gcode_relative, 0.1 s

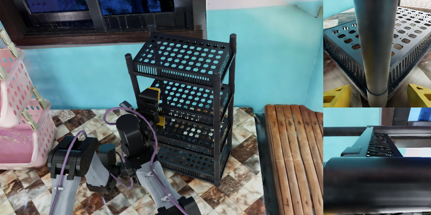R 530 193 325, 100 2 1, -1 1 100, 93. L 495 241 24, 70 -66 -26, -68 -73 1, 55. Camera -67 -202 1060, 58 37 -73, 42 -90 -13

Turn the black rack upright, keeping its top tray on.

T1 G91 G1 X-1.9 Y2.6 Z2.1 A0.5 B-0.5 C0.1 S93.0
T2 G91 G1 X-0.8 Y1.6 Z1.4 A-0.2 B-0.1 C-0.2 S55.5
